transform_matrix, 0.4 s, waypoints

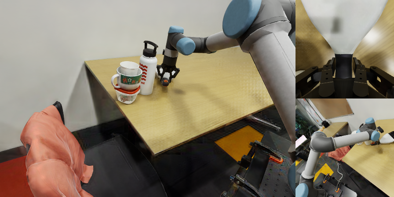R 752 -321 51, 1 0 -100, -82 -57 0, 34. Camera 254 526 530, 49 -68 -54, -75 -64 13
matrix: 0.574 -0.819 0.009 0.752 -0.819 -0.574 -0.004 -0.321 0.009 -0.005 -1.000 0.051; gripper: 0.034

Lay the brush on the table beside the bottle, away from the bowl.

matrix: 0.594 -0.805 0.001 0.755 -0.805 -0.594 0.002 -0.320 -0.001 -0.002 -1.000 0.046; gripper: 0.000
